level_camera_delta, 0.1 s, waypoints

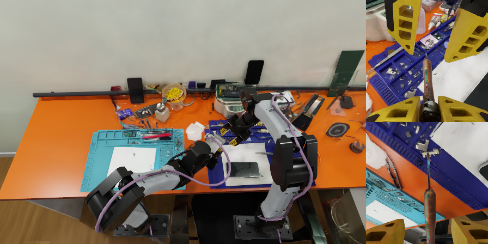R 167 806 431, -45 89 -7, 63 26 -73, 38. L 116 803 384, 62 46 64, 72 0 -69, 15. Camera 937, -2 84 54, 100 2 0

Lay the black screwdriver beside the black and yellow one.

R494499500501500503499 L506481503507498493485
